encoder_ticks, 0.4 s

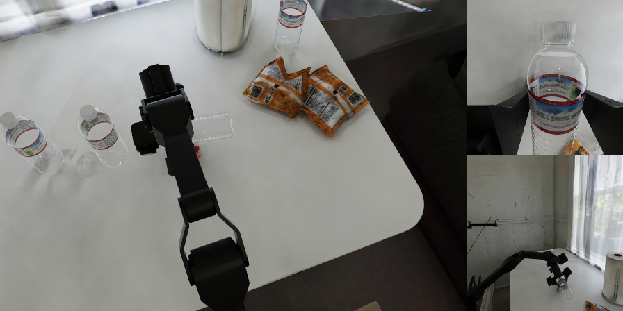R joints -2 145 130 -53 5 -83, 574 -40 31, 35 -10 -93, 92 -16 37, 53. Camera 141 8 815, 39 -16 -91, -36 -93 1
2022,3701,3523,1441,2106,1103,53

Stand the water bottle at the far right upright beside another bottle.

2006,3642,3447,1504,2059,1113,13
